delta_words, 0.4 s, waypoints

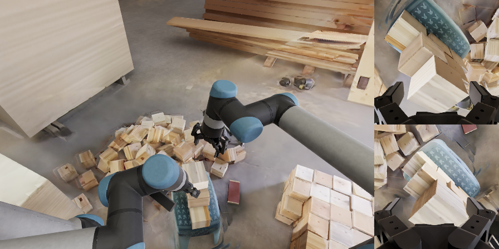R 63 619 475, -14 99 -1, 80 11 -59, 85. L -27 643 341, 15 92 37, -80 -11 59, 85. Camera 1226, -2 71 71, 100 2 0

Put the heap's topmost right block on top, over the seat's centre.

R right 3 up 3 away 3 tipaway 0 close 1 L left 3 up 2 near 3 ccw 1 close 1
